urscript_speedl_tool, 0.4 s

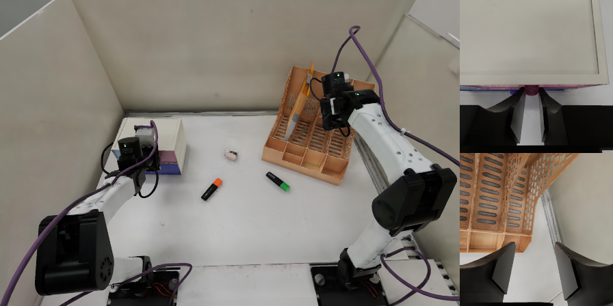R 381 532 551, 52 61 60, 84 -48 -24, 54. L -276 669 509, 2 50 86, 100 0 -3, 20. Camera 795, 0 78 62, 100 0 0

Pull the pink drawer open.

speedl(in_tool([0.000, 0.000, 0.000, 0.00, 0.00, 0.00]), a=5) # right
rq_move(105) # right
speedl(in_tool([-0.022, -0.001, -0.023, 0.00, 0.00, 0.01]), a=5) # left
rq_move(255) # left
